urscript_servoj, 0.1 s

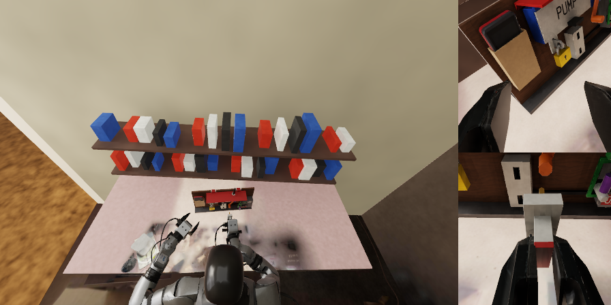R joints -33 -17 43 -21 50 30 -58, 335 -5 55, 92 18 -35, 18 -98 -2, 12. L joints 16 68 22 -35 -45 15 -12, 298 186 137, 86 -46 -21, -51 -79 -35, 59. Camera -69 12 1021, 70 1 -72, 4 -100 3
servoj([-0.5828, -0.3010, 0.7507, -0.3603, 0.8718, 0.5286, -1.0184]) # right
rq_move(217) # right
servoj([0.2789, 1.1852, 0.3800, -0.6066, -0.7836, 0.2683, -0.2134]) # left
rq_move(66) # left

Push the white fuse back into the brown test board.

servoj([-0.6614, -0.1861, 0.7403, -0.2663, 0.9047, 0.5923, -1.0853]) # right
rq_move(255) # right
servoj([0.3555, 1.1386, 0.4910, -0.5557, -0.8548, 0.2341, -0.3258]) # left
rq_move(63) # left
